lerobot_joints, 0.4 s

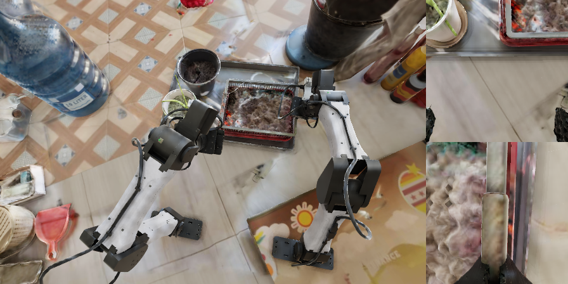R joints 5 123 104 -50 -12 7, 495 -149 97, 32 23 -92, 3 -97 -23, 6. L joints -23 76 88 -77 -10 -21, 274 148 268, 45 0 -89, 0 -100 -1, 92. Camera 51 19 891, 32 14 -94, 19 -98 -9
{"right_j1.pos": 5.3, "right_j2.pos": 123.0, "right_j3.pos": 104.1, "right_j4.pos": -50.2, "right_j5.pos": -11.8, "right_j6.pos": 7.3, "right_grip.pos": 6, "left_j1.pos": -23.0, "left_j2.pos": 75.9, "left_j3.pos": 88.4, "left_j4.pos": -77.3, "left_j5.pos": -10.3, "left_j6.pos": -21.1, "left_grip.pos": 97}

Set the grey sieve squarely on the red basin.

{"right_j1.pos": 6.1, "right_j2.pos": 125.3, "right_j3.pos": 104.4, "right_j4.pos": -49.0, "right_j5.pos": -11.9, "right_j6.pos": 6.8, "right_grip.pos": 0, "left_j1.pos": -23.0, "left_j2.pos": 75.9, "left_j3.pos": 88.4, "left_j4.pos": -77.3, "left_j5.pos": -10.3, "left_j6.pos": -21.1, "left_grip.pos": 96}
